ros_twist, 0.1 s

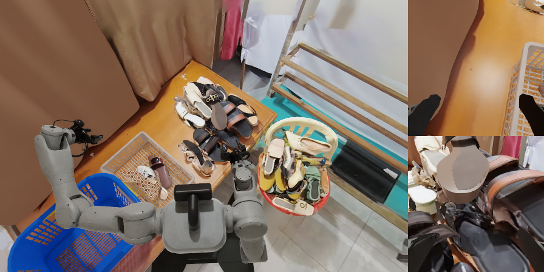R 454 -195 144, 94 15 -31, 15 -99 -1, 82. L 467 511 300, 51 -28 -81, -48 -88 -1, 82. Camera -119 -45 1349, 46 0 -89, -4 -100 -2

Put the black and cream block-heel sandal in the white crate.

right_twist: {linear: {x: -0.016, y: 0.022, z: -0.002}, angular: {x: -0.15, y: 0.10, z: 0.33}}
right_gripper: {position: 0.082}
left_twist: {linear: {x: 0.000, y: 0.000, z: 0.000}, angular: {x: 0.00, y: 0.00, z: 0.00}}
left_gripper: {position: 0.082}
